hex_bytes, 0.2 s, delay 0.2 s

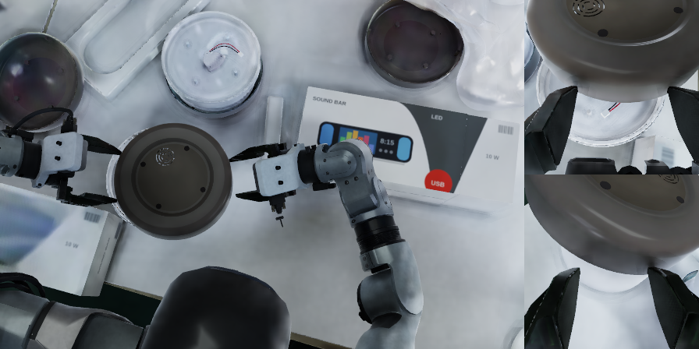R -34 834 178, -89 46 -4, -17 -26 95, 47. L -220 812 174, 81 59 -6, -3 -7 -100, 67. Camera 978, 0 98 21, 100 0 0

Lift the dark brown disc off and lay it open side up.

7E78237556D085183F6F78798478AB80D9316C731E
